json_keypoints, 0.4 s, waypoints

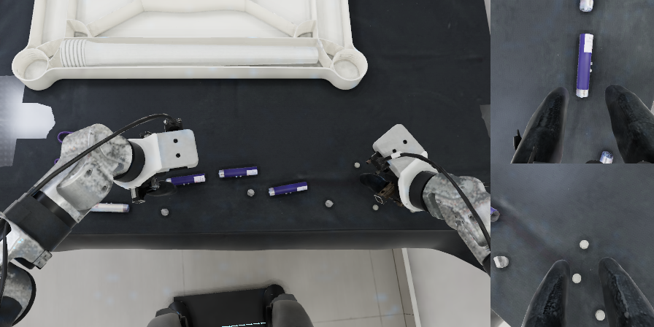R 298 -244 38, 47 33 -82, 57 -82 0, 22. L 320 73 51, 1 -39 -92, -99 -10 3, 31. Camera 149 -8 719, 26 -5 -96, -11 -99 3
{"right": {"points": [242.0, -283.0, 136.7, 286.2, -226.8, 38.1, 310.0, -260.9, 38.1]}, "left": {"points": [318.4, 118.8, 162.0, 294.8, 70.1, 52.0, 345.4, 75.1, 50.6]}}

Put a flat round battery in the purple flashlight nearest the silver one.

{"right": {"points": [242.0, -282.6, 136.7, 286.1, -226.4, 38.0, 310.1, -260.8, 38.0]}, "left": {"points": [323.5, 106.8, 163.3, 297.0, 61.5, 52.4, 347.7, 63.2, 51.2]}}
